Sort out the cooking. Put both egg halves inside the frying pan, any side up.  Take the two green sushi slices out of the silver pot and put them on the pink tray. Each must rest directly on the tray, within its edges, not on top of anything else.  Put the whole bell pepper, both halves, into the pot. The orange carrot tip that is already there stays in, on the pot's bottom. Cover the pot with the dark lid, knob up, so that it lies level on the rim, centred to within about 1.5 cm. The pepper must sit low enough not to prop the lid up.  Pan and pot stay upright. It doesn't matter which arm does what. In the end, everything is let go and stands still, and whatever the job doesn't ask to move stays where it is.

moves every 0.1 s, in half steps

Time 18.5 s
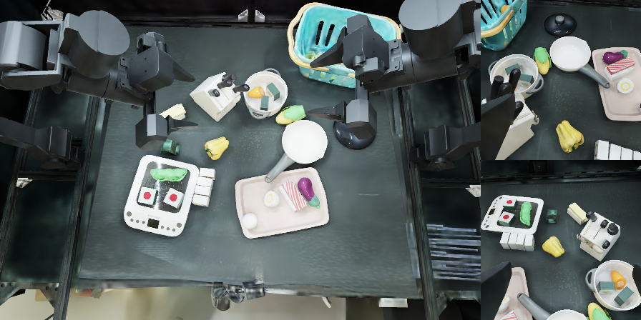C575 R527613311422562509510499599086 L477621309576565507510499400086

R492528479498502490500 L474496498
R485556458494504480500 L450490497
R477586440492508465491 L433486495
R476598433492512456491 L431484495
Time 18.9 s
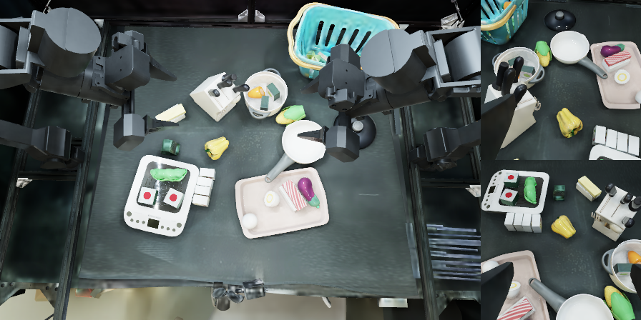C575 R525622304431572508513501599083 L469619308576565507510499400086

R477604428490514449488 L428484495
R477604431490516447500 L428484495
R477604431493518444494 L428486495
R477606431496518444494 L428486495
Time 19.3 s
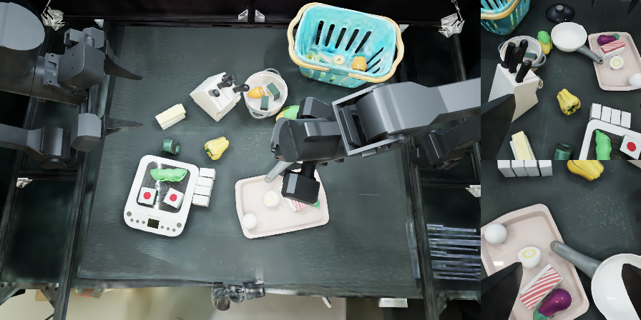C575 R520647288468594510526498597067 L453616307576565507509499400086

R478606433497516448490 L431486495
R478606433496516452500 L436486495
R481592441498514462500 L463492498
R483578448499510472500 L487496499
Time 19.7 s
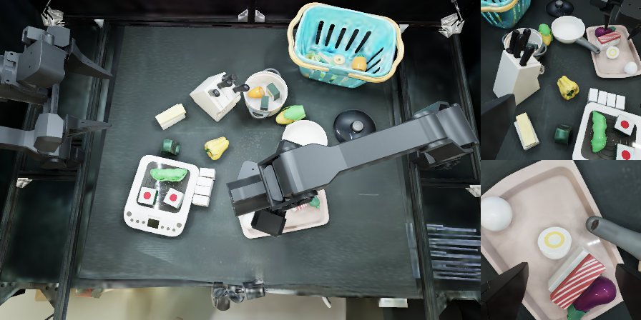C575 R517665277497599511534491594062 L443613306576565506509499400086

R489542471498504487500
R495514490
hold
hold
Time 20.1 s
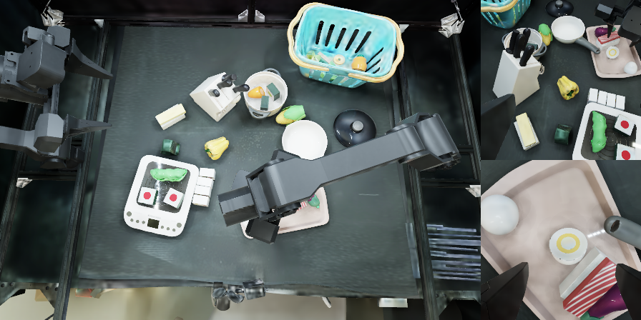C575 R515671273503599510535489593062 L443613306576565506509499400086

hold
hold
R501522501500502500495
R504546504501500499495
R504562507
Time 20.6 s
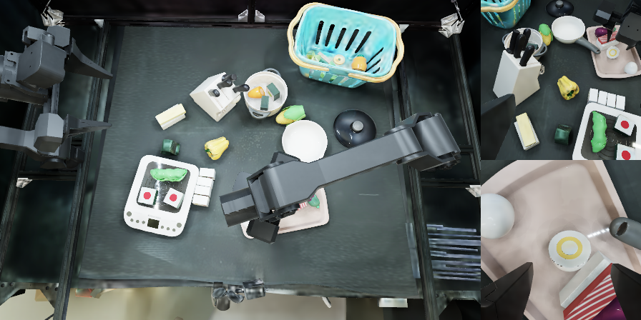C575 R516676274504599511534489593055 L443613306576565506509499400086

R502562507
R500548503
R500534503
R499518501500500500495
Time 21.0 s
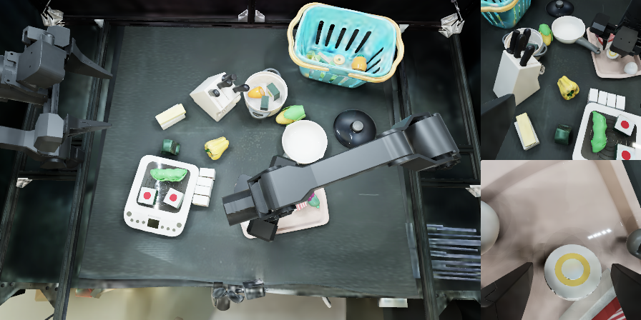C575 R516685274504599511534489593055 L443613306576565507509499400086

R501508501500500500495
R500502500500500500495
R500500500500500500491
R499498499500500500495
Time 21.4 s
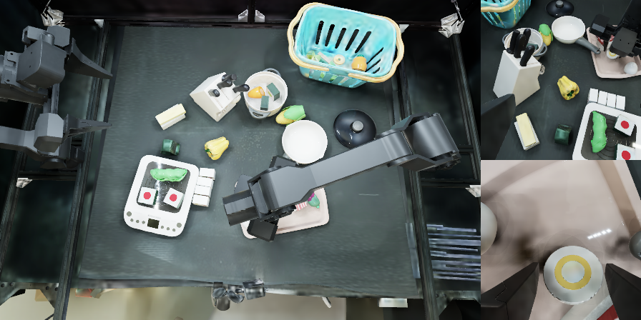C575 R516685274504599511534489593043 L443613306576565507509499400086

R499500501500500500491
R500502500500500500491
R500502500500500500495
R501500499500500500491
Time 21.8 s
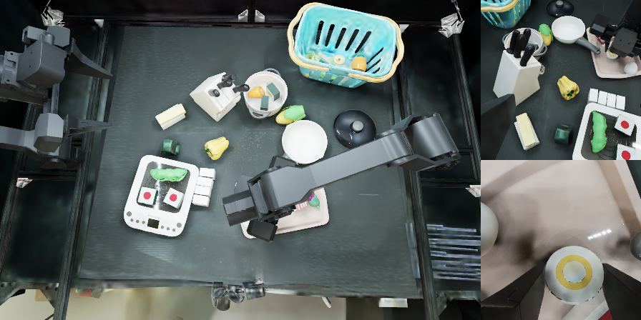C575 R516685274504599511534489593037 L443613306576565507509499400086

R500498500500500500491
R500474500500500500495
R499448499500500500491
R509420508500492500495
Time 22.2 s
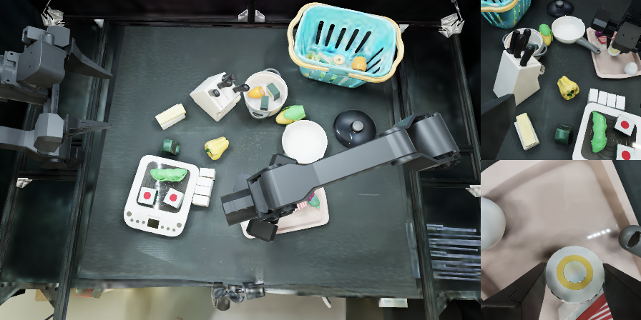C575 R516679274504599511534488593036 L443613306576565507509499400086

R519406521500484500495
R544438558500476500495
R563478587501472501505
R575506604500470500500
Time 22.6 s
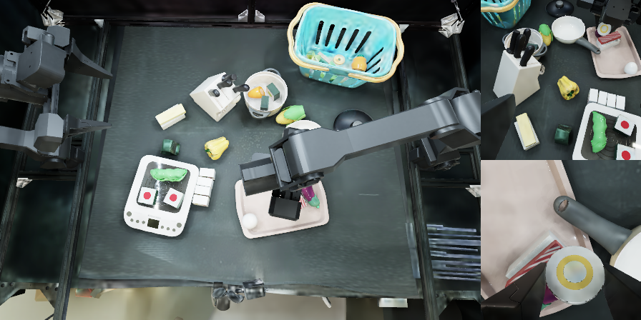C575 R526669287502599511518488598036 L443613306576565507509499400086

R574508603500468500500
R573512600500472500500
R571514597503474500500
R550538572501484501500
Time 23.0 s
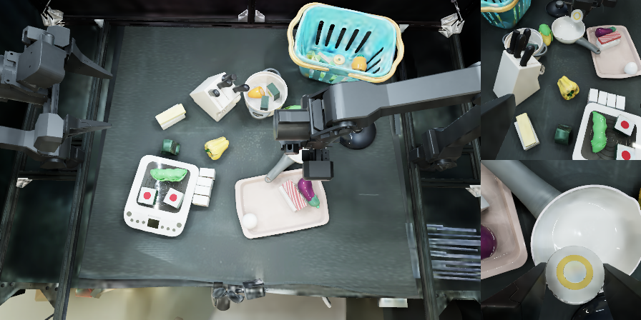C575 R539671305500599511501489599036 L443613306576565507509499400086

R531558546500494500500
R512562519
R502552507
R497538500
